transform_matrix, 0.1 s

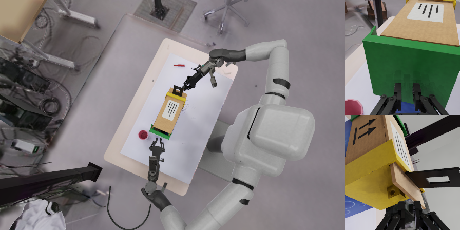R 397 -159 213, 41 91 -7, 44 -13 89, 12. L 408 170 168, 29 -94 -17, -95 -30 0, 16. Camera 313 192 1240, 8 -17 -98, -91 -42 0
right matrix: -0.802 0.437 0.408 0.397 0.394 -0.127 0.910 -0.159 0.449 0.891 -0.070 0.213; gripper: 0.012
left matrix: 0.048 -0.955 0.293 0.408 -0.167 -0.297 -0.940 0.170 0.985 -0.003 -0.174 0.168; gripper: 0.016

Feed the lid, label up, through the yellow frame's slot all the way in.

right matrix: -0.677 0.644 0.356 0.404 0.325 -0.173 0.930 -0.163 0.661 0.745 -0.092 0.213
